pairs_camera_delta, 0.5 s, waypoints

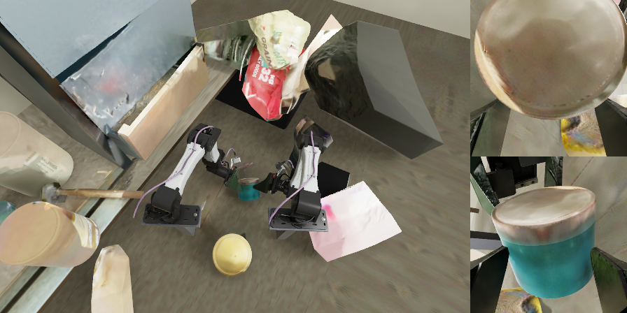R 122 151 1162, -86 -24 44, 44 8 90, 84. L 25 161 1185, 91 41 1, -1 4 -100, 84. Camera 1234, -1 -46 -89

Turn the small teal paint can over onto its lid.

R: position x=-19 y=+8 z=-27 rotation rx=-25.0 ry=-11.8 rz=+9.1 grip=-4 | L: position x=-8 y=-21 z=-37 rotation rx=-28.9 ry=-7.7 rz=-3.0 grip=-1
